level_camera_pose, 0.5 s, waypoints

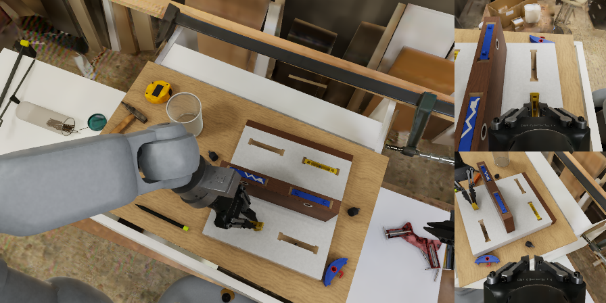R 352 588 93, -36 85 39, 73 0 68, 8. L 59 727 122, 53 82 -21, -35 -1 -94, 12. Camera 1161, 0 93 37, 100 0 0
R588647273464585539573500568008 L515682280553582479465499406012

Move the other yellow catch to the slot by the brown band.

R588647273464585539573500568009 L515678280577557470464498407000
